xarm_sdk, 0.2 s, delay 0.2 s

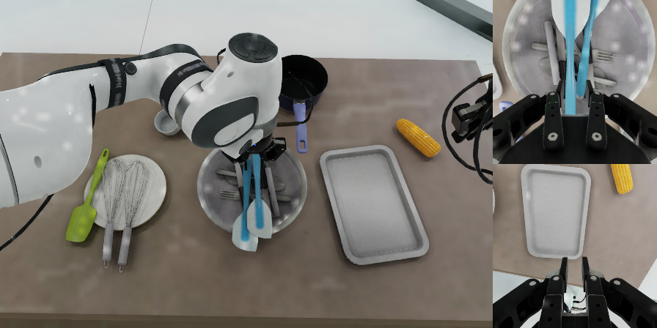R 450 -385 314, 0 0 -100, 24 -97 0, 20. L 473 -14 130, -3 -2 -100, -7 100 -2, 35. Camera 143 -4 790, 45 1 -89, 3 -100 0
right.set_servo_cartesian([450.2, -385.1, 313.7, 179.9, 0.2, 14.1])
right.set_gripper_position(193)
left.set_servo_cartesian([472.6, -13.8, 129.5, -178.9, -1.9, -175.8])
left.set_gripper_position(338)

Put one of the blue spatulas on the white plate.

right.set_servo_cartesian([450.3, -385.0, 313.7, 180.0, 0.2, 14.1])
left.set_servo_cartesian([481.5, -20.2, 99.3, -179.8, -0.3, -176.7])
left.set_gripper_position(343)
